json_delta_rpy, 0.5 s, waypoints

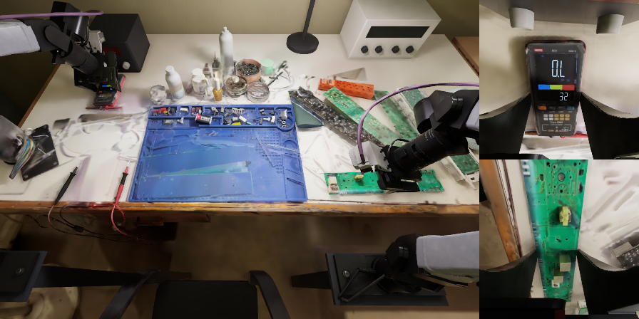R 212 -480 16, -1 26 -97, 100 4 0, 60. L 541 321 20, 49 4 -87, 7 -100 -1, 72. Camera -19 -122 524, 49 1 -87, 1 -100 0

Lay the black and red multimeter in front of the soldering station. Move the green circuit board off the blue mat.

{"right": {"position": {"x": -2.3, "y": -3.4, "z": 1.1}, "rotation": {"roll": -0.4, "pitch": 0.8, "yaw": -0.7}, "grip": 0.21}, "left": {"position": {"x": 0.9, "y": 4.2, "z": 1.5}, "rotation": {"roll": -0.6, "pitch": 0.7, "yaw": -0.4}, "grip": 0.35}}
